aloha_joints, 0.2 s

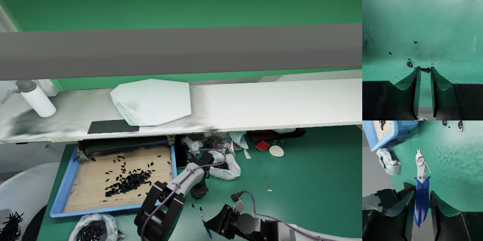R joints 68 31 13 -16 15 89, 103 -10 101, 54 65 -53, -19 -52 -83, 23. L joints -41 109 75 -53 0 -44, 234 5 38, 5 -3 -100, 5 -100 4, 15. Camera -29 120 866, 67 -9 -73, -14 -99 0
[-0.721, 1.899, 1.313, -0.928, -0.006, -0.770, 0.17, 1.184, 0.543, 0.232, -0.271, 0.256, 1.549, 0.27]

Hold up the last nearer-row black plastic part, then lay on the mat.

[-0.726, 1.945, 1.274, -0.889, -0.023, -0.766, 0.00, 1.176, 0.551, 0.232, -0.285, 0.255, 1.548, 0.00]
